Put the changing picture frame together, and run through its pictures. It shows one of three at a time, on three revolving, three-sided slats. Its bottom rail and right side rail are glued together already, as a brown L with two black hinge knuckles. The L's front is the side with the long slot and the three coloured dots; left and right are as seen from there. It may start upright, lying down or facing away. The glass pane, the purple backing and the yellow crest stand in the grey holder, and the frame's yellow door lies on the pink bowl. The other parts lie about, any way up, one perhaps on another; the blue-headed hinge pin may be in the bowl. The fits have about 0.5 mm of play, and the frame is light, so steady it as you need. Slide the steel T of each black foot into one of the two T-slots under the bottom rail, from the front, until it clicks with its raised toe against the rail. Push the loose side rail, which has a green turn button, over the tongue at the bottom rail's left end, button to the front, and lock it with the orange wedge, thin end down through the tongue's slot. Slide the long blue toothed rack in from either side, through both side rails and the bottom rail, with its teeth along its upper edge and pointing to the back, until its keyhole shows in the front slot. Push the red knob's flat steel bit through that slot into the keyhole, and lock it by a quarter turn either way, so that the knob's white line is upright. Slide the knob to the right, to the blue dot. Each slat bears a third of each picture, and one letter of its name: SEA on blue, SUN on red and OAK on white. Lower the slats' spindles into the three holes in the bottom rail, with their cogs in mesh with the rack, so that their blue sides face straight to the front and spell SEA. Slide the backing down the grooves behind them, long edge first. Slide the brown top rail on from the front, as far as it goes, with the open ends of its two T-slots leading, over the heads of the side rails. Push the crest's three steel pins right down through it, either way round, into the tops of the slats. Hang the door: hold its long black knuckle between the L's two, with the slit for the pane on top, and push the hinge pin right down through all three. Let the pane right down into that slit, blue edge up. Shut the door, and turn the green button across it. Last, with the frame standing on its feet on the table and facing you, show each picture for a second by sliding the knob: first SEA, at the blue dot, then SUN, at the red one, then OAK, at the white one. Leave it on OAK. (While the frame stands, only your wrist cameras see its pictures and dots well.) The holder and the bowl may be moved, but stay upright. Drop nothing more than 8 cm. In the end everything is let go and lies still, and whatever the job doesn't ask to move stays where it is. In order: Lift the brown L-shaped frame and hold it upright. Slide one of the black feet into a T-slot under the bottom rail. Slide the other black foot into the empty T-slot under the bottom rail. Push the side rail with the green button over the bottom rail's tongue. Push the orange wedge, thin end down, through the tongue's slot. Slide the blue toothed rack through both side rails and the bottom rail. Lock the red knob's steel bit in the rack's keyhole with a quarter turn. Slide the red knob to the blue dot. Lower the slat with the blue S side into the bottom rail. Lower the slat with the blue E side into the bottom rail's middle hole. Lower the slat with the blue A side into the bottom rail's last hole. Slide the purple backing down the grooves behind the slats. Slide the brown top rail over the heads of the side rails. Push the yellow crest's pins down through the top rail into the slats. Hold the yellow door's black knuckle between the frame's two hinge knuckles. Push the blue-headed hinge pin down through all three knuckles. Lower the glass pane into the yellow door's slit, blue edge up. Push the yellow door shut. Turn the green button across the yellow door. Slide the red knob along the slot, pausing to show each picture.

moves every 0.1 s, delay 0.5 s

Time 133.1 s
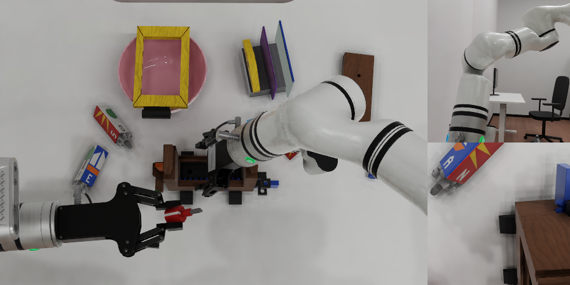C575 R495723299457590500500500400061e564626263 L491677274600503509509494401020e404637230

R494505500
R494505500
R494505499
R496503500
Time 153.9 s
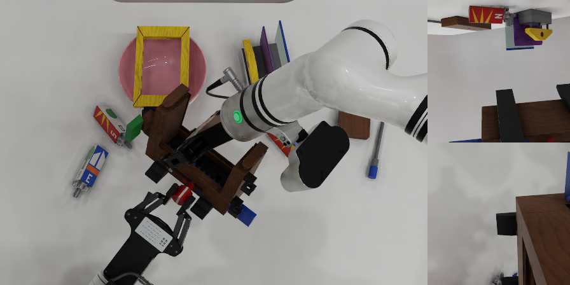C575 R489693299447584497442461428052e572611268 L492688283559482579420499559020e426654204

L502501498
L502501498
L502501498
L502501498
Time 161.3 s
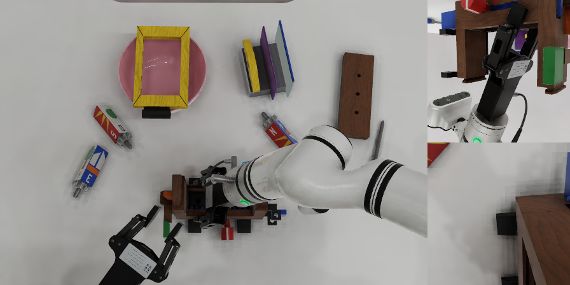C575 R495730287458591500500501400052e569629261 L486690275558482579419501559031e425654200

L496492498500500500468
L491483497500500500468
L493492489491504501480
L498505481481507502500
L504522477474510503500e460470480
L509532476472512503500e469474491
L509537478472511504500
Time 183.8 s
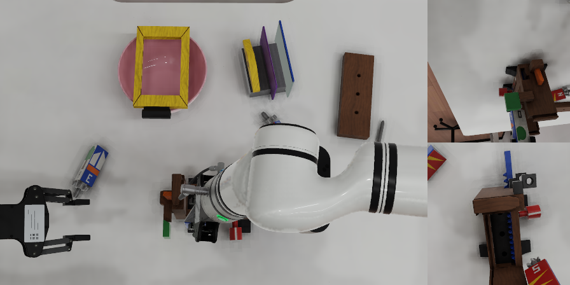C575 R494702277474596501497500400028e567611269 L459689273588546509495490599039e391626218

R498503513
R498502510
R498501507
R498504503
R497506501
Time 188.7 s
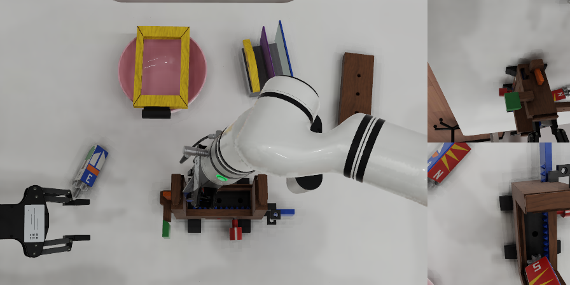C575 R493709289472596498498498400028e563615268 L459689273588546509495490599039e391626218

hold
hold
hold
R498501499500499503490
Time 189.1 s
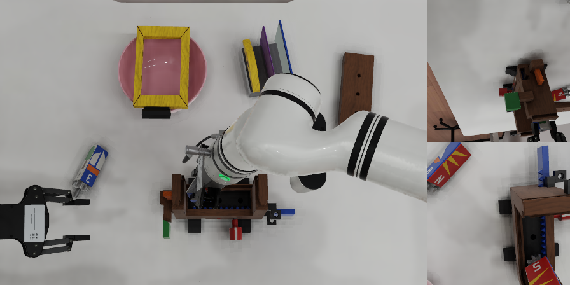C575 R494708289473596498498497400028e564614268 L459689273588546509495490599039e391626218

R497501498500499506490
R499500499500500504490
hold
R499499501
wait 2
R500499502501500501490
R501500502
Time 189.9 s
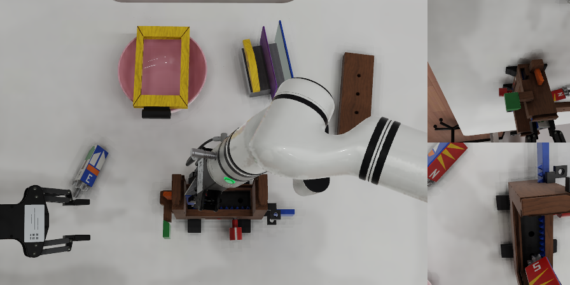C575 R494709288468595498499497400028e566616268 L459689273588546509495490599039e391626218

R501502501
R500503501
R500503501
R499502500
R499501499
R499501497
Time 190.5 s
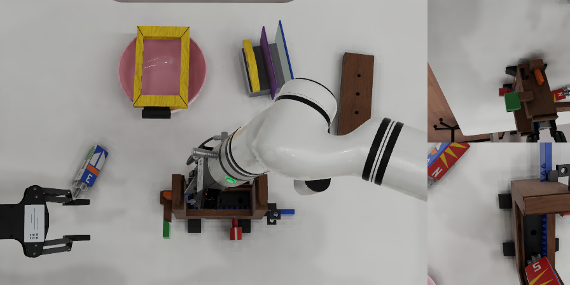C575 R493708289467594499499498400028e567616267 L459689273588546509495490599039e391626218

R500501497
R502501498
R502501500
R502501502
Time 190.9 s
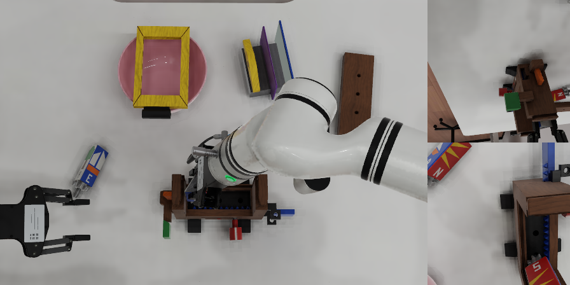C575 R493709289467594499498498400028e567616267 L459689273588546509495490599039e391626218

R501501501
R499500499
R499501499
R499503499
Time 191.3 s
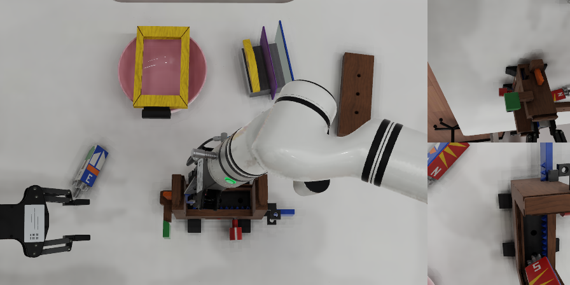C575 R493709289467594499499498400028e567616267 L459689273588546509495490599039e391626218

R499504499
R499505498
R501505498
R502505499
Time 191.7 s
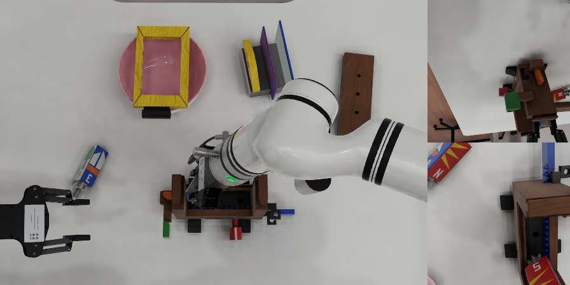C575 R494709289467594499498498400028e567616267 L459689273588546509495490599039e391626218

R503504499
R503504498
R503505498
R503505498
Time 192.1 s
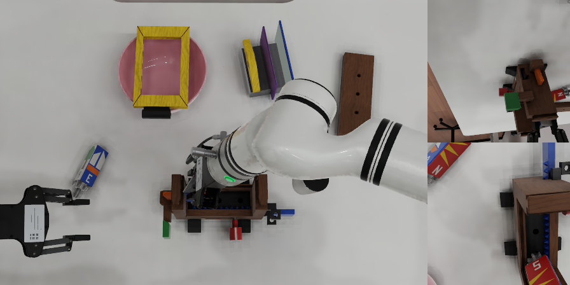C575 R493709289466594499498498400028e567617267 L459689273588546509495490599039e391626218

R503504498
R503504498
R503505498
R503505499
R503504498
R503504498
R503505498
R503501499
R503497499
R503495498
R501492499
R500496499
R499501500
R500502500
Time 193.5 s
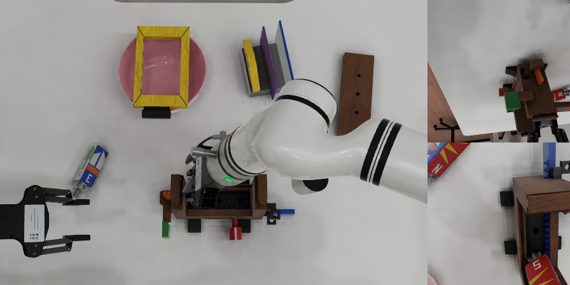C575 R493709289467594499498498400028e567616267 L459689273588546509495490599039e391626218

hold
hold
hold
hold
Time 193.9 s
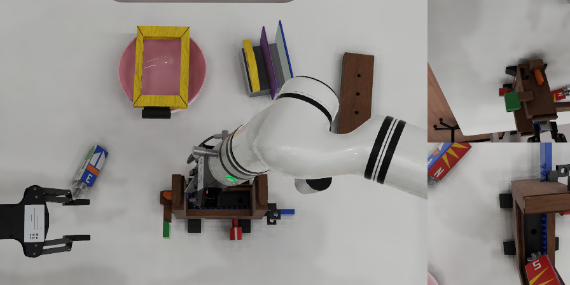C575 R494707289467594499499498400028e567615268 L459689273588546509495490599039e391626218

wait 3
R499502498500500503490
R499502497500500506490
R501501499500500504490
hold
R499498501
hold
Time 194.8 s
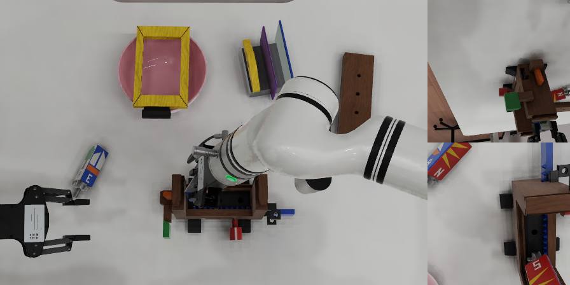C575 R493708289466594499499498400028e567616267 L459689273588546509495490599039e391626218

hold
hold
hold
hold
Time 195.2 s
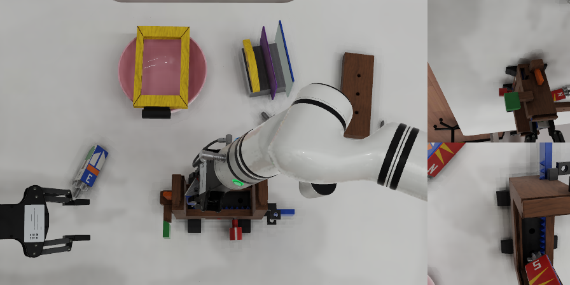C575 R493709288463593498499498400028e570617266 L459689273588546509495490599039e391626218

hold
R500500502
R500501503
R500502501
R498502499
R498503498
R499503499
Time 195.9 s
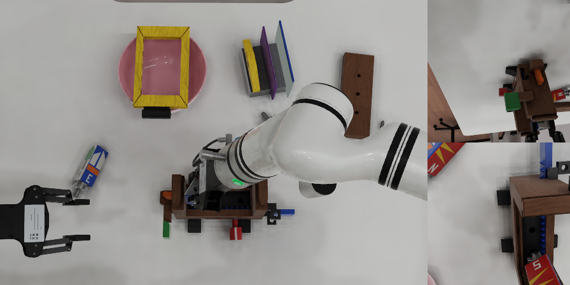C575 R493708288462593499499498400028e571617266 L459689273588546509495490599039e391626218

R500503499
R500502500
R499502498
R499501496
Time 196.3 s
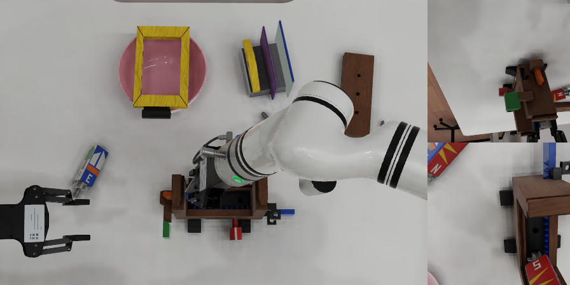C575 R493709289462593499498498400028e570617266 L459689273588546509495490599039e391626218

R500501496
R502501497
R502501500
R502501502
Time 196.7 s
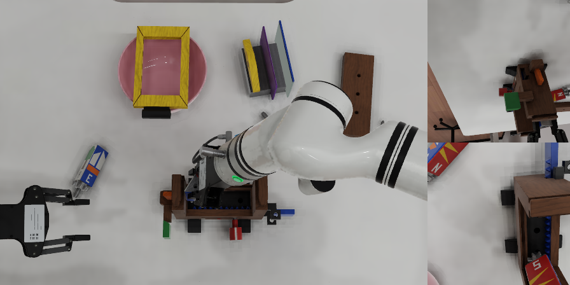C575 R493709289462593499499498400028e570618266 L459689273588546509495490599039e391626218

R501501501
R499501499
R499502499
R500504499
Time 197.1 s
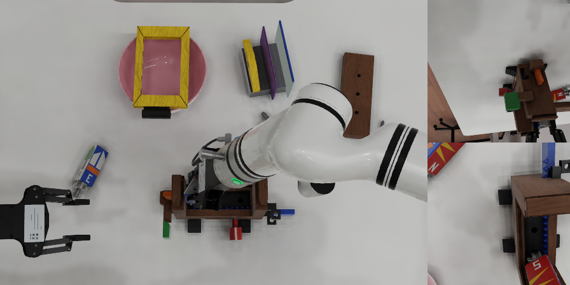C575 R493709289462593499499498400028e570618266 L459689273588546509495490599039e391626218

R500505499
R500505500
R500503500
hold
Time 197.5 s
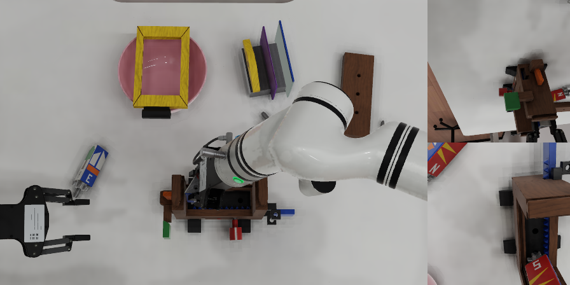C575 R493709289462593499499498400028e570618266 L459689273588546509495490599039e391626218

hold
hold
R500503500
R500505500
